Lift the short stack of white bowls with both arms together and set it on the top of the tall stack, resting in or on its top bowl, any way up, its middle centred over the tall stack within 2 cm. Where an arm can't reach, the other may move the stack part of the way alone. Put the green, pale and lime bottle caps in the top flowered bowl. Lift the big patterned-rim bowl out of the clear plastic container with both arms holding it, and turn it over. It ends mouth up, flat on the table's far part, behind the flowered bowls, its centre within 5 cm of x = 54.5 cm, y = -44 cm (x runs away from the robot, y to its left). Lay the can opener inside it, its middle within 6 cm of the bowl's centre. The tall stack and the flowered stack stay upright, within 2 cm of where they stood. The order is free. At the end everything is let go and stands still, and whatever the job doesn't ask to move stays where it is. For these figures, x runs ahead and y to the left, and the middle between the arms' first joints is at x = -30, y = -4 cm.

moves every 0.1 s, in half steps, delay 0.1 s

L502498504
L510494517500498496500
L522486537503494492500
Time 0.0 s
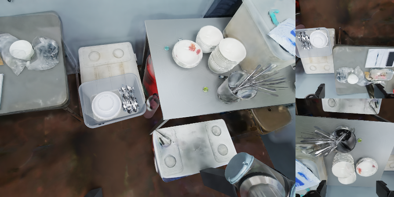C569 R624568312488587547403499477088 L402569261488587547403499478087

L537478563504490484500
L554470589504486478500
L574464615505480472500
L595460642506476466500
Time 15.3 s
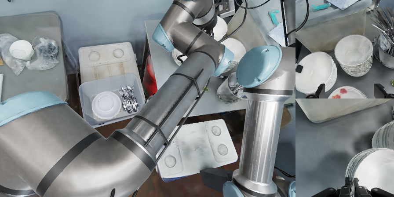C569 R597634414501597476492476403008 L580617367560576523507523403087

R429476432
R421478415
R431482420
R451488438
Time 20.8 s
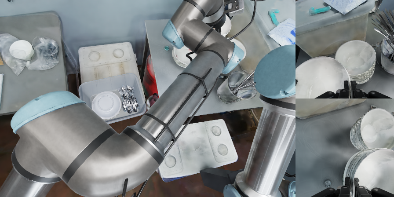C569 R588616400501597476492476403009 L588616369560577522507522403007

R528468485 L528460487
R530474483 L530466483
R536478480 L534470482
R534482482 L532476484
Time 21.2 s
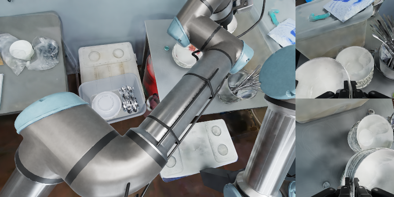C569 R591612398501597476492476403009 L591612367560577522507523403007

R536484480 L534482482
R538488480 L536486480
R541490478 L538488480
R536492480 L536490482
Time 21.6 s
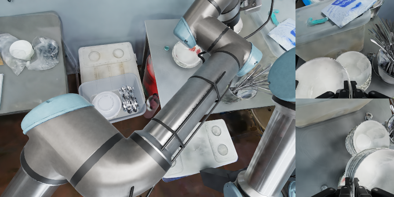C569 R596610395501597476492476403009 L596610365560577522507523403007

R538494480 L536492480
R538496480 L538494480
R541498478 L541496478
R536498480 L536496482
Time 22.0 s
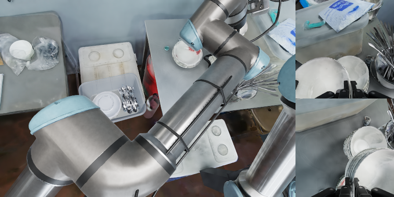C569 R600610393501597476492476403009 L600610362560577522507523403007

R538500480 L538498480
R539500478 L538498480
R541502478 L541500478
R536502480 L536500480
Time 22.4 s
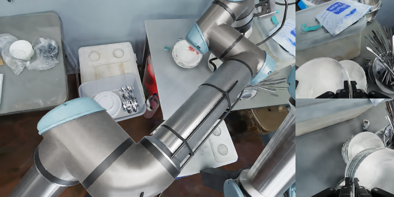C569 R605610390501597476492476403009 L605610360560577522507523403007

R536504480 L536504480
R536508480 L536506480
R539510478 L538510480
R536510482 L534510482
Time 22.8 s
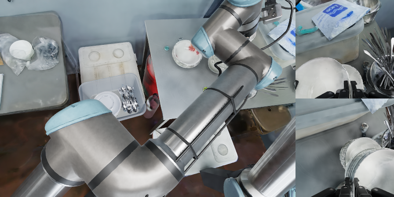C569 R609611388501597476492476403009 L609611357560577522507523403007

R534516484 L532516484
R532522484 L530520485
R530526485 L530526485
R526526487 L526526487
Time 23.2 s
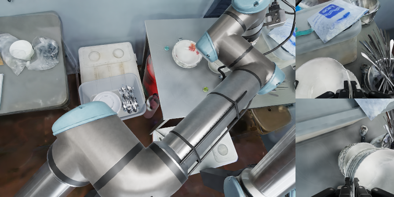C569 R613613386501597476492476403009 L613613355560577522507523403007

R521530488 L521530490
R517534492 L517534492
R515540494 L513538493
R511536495 L509536495
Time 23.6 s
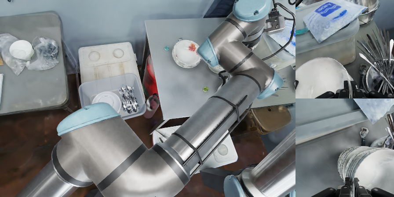C569 R616617384501597476492476403009 L616617353560577522507523403007

R508534497 L506532497
R506528499 L504528498
R504524498 L502524500
R504520500 L502520500
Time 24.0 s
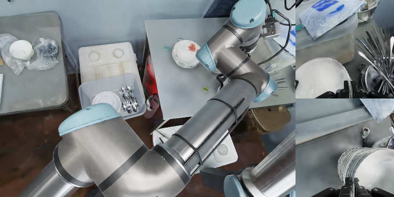C569 R617622384501597476492476403009 L617621353560577522507523403007

R502516500 L502516502
R502512500 L502512502
R502508500 L500508502
R502504500 L500504502
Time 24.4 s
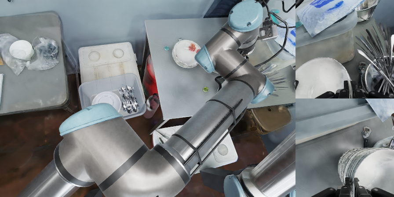C569 R617624384501597476492476403009 L617623353560577522507523403007

R502502500500500498529 L500502502502500500530
R502500500500500498529 L500500502502500500530
R502500500500500500529 L500498502502500500530
R500498500500500500529 L498498502500500500530
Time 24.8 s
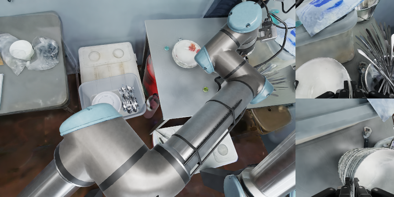C569 R617624384502597476492476403011 L617624353560576523507523403012

R498498500500500500524 L500498498500500500519
R498498500500500500509 L500498498
hold
hold
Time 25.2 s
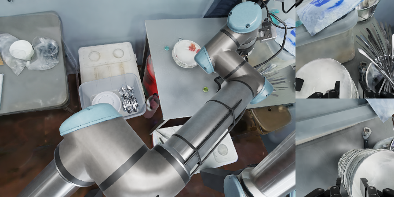C569 R618624383502597476492476403037 L617624353560576523507524403037

L500496498
hold
hold
hold
hold
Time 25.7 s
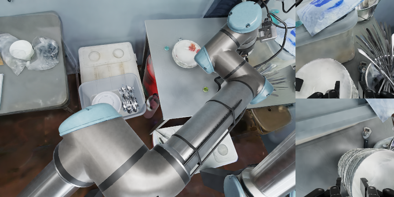C569 R617624384502597476492476403037 L617624353560576523507524403037

R500490504 L496490498
R499478506 L493480495
R501468508 L487470492
R501462510 L483464490
R501460510 L481460490
R501458512 L481458490
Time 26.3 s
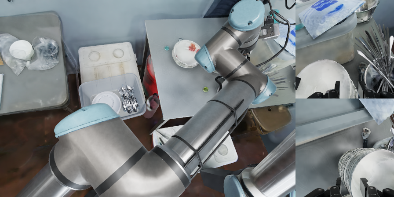C569 R617620384502597476492477403037 L616620352561576523507524403037

R501460510 L481462490
R499460510500500500505 L483460492500500502463
R499460508500500500505 L487460494500500502463
R499460506500500500505 L488458497500500502463
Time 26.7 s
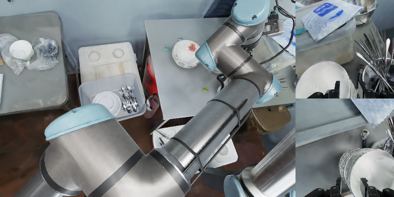C569 R617615386502597477492477403037 L614615351560576523507523403037

R500472504500500500505 L492468499
R500482502 L494476501500500500476
R500492500 L496486502500500500492
R500500500 L498494502
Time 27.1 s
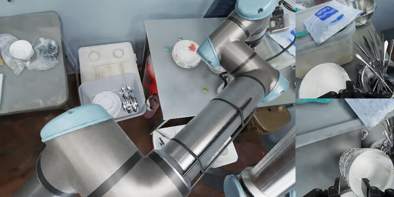C569 R617610386502597477492477403043 L613611350560577523507523403000

L498496502
hold
R502504500
hold
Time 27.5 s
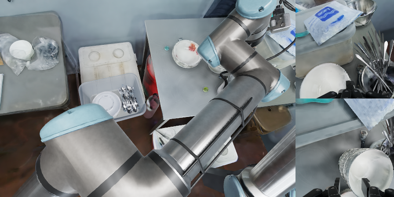C569 R617610386502597477492477403043 L613611350560577523507523403000

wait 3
L493504505
L474512517504502504500
L444522536505504509500
L405536558510506515500
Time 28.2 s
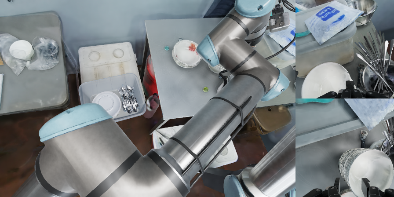C569 R617610386502597477492477403043 L612611351560577523507524403000

L360550581514508522500
L318564598515512530500
L274578611516514536500
L315564588513512530500
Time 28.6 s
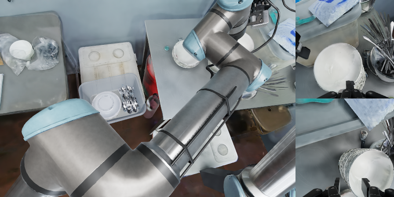C569 R617610386502597477492477403043 L597616360554580525501529404000

L285572588513516532500
L255578587512518536500
L297564566509516529500
L257574565508520535500
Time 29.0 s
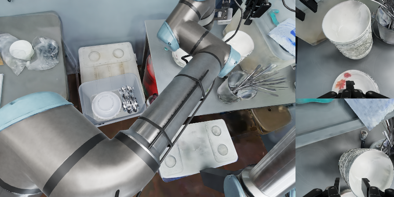C569 R617610386502597477492477403043 L571625371544586527491534406000

L222584559508524539500
L272568545505520531500
L234578538504524535500
L302558522501518526500
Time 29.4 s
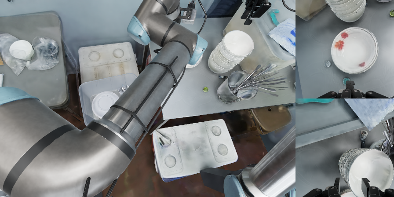C569 R617610386502597477492477403043 L541634379534590526478535409000

L259568515499522530500
L218578500496528536500
L267564496497522530500
L232572482494528532500
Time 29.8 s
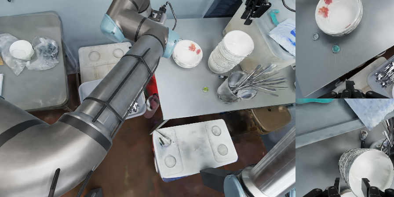C569 R617610386502597477492477403043 L512642381525594523465531412000

L305552482493520523500
L270560466491524525500
L244566449487528527500
L292554452490524521500
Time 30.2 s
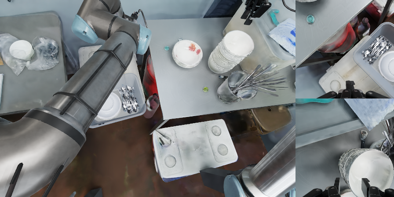C569 R617610386502597477492477403043 L484649379516597519453524415000

L272558436487528523500
L267560421484530520500
L257562408482532520500
L309548424484524516500
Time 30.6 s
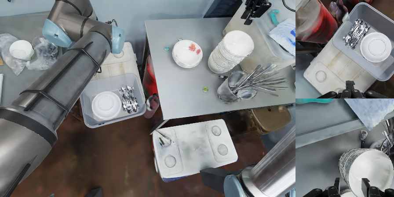C569 R617610386502597477492477403043 L456656372508599513442515420000

L320546417484524514500
L336540417485522512500
L348538418485522510500
L370532425487520509500
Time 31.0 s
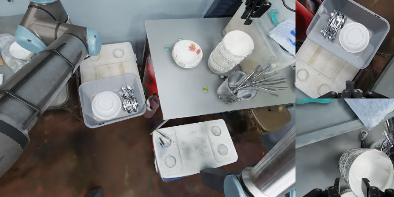C569 R617610386502597477492477403042 L433661363503600505433506426000

L402526441489514505500
L436516459494510503500
L463510476496506502500
L481506486
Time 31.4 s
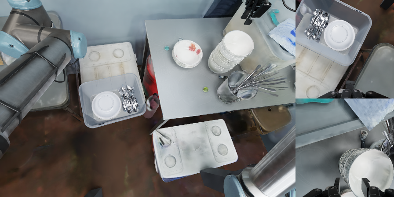C569 R617610386502597477492477403042 L420665355500600501428501431000

L491504493
L496504496
L498502498
hold
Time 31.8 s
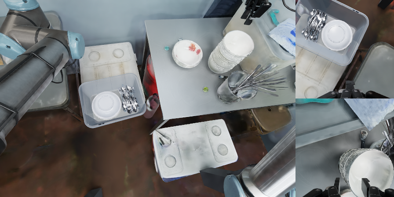C569 R617610386502597477492477403042 L419665354500600500427500432000

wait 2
R493506505500502500500
R478520518502508496500
R454544537505518493500
R425574558507528489500
R397602575510538485500
R370626586514548481500
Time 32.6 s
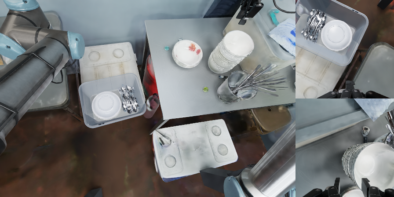C569 R613614390503598478485479403042 L418665354500600500427500432000

R347644591516554480500
R329656589518558480500
R320662580520558482500
R321658568520556484500
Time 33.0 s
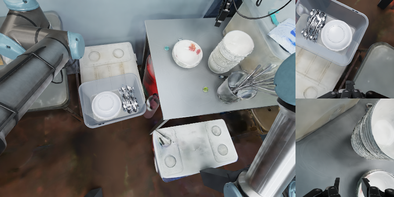C569 R595630401507598484463487408042 L418665354500600500427500432000

R335648554519552488500
R357626540515544492500
R392598526513534493500
R430566516508522497500
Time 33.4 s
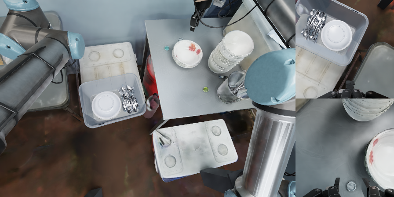C569 R575647408510599490444497417042 L418665354500600500427500432000

R459540507504514498500
R479524504502506498500
R490514501
R496510502
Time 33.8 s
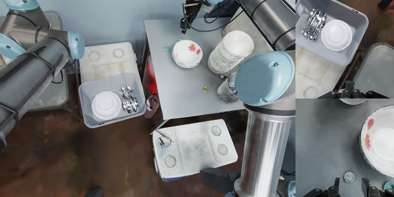C569 R569653409510599492438500422042 L418665354500600500427500432000

R498506500
R500506500
R500504500
hold
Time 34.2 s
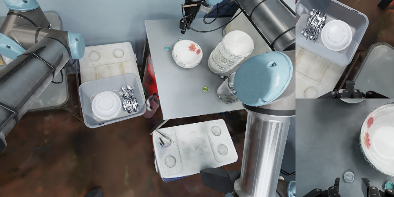C569 R568654409511599492438500422042 L419665354500600500427500432000

hold
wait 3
R500534502
R500602504
R498636504
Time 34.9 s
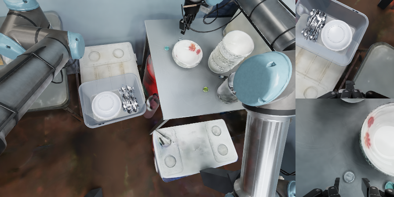C569 R568655409511599492438500422042 L419665354500600500427500432000

R500622502
R500588500
R500552500
R500526498
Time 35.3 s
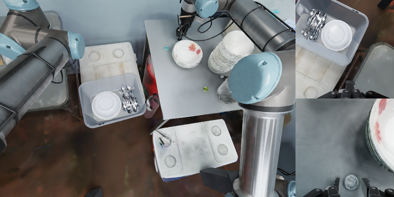C569 R568669410511599492438500422042 L419665354500600500427500432000

R500514500
R500506500
hold
hold
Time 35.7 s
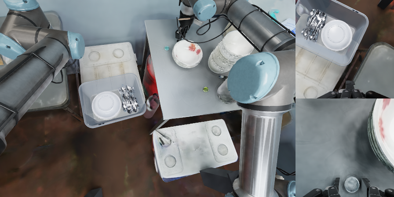C569 R568672410511599492438500422042 L419665354500600500427500432000

R500496500
R500494500
R500494500
R500494500
R500494500
R500496500
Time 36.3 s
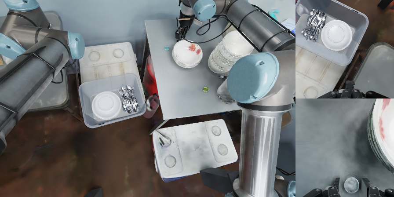C569 R568672410511599491438500422042 L419665354500600500427500432000

R500496502
hold
hold
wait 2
R500500500500500500460
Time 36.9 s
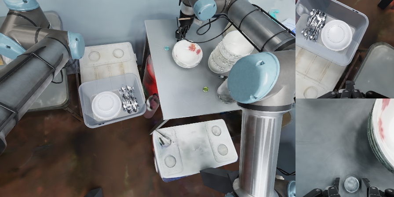C569 R568671410511599492438500422042 L419665354500600500427500432000

R500500500500500500460
R500500500500500500460
hold
R500500500500500500466
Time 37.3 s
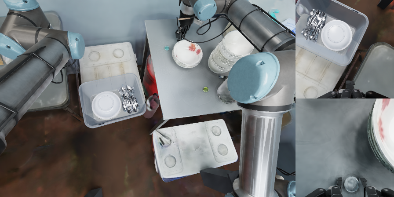C569 R568671410511599492438500422030 L419665354500600500427500432000

R500502500500500500475
R500502500500500500475
R500502500500500500475
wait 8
R501484494502506500490
R502446484506522503490
R504396468511540505490
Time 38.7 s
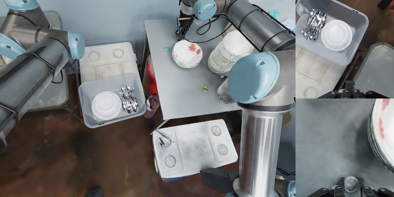C569 R568671410511599492437500422026 L419665354500600500427500432000

R507350455517556506490
R508334445519562508490
R508354447517554508490
R506394460511540505490
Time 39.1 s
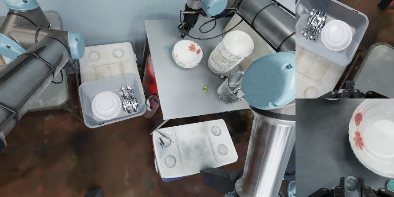C569 R569657405507600496423503436026 L419665354500600500427500432000

R505434474508524503490
R503464488504514502490
R501480494502506500490
R500488498
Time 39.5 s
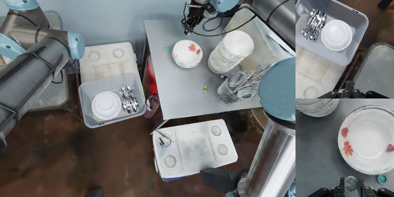C569 R569647401505600499416503447026 L419665354500600500427500432000

R500492500
R500494500
hold
hold
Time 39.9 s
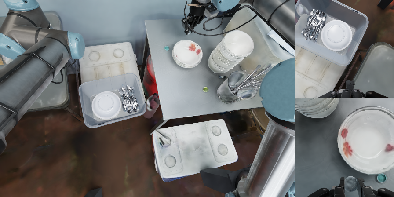C569 R569646401505600499415504447026 L419665354500600500427500432000

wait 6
R502514484498504502490
R506538444492514501490
R512570393484526500490
R520594343476538497490
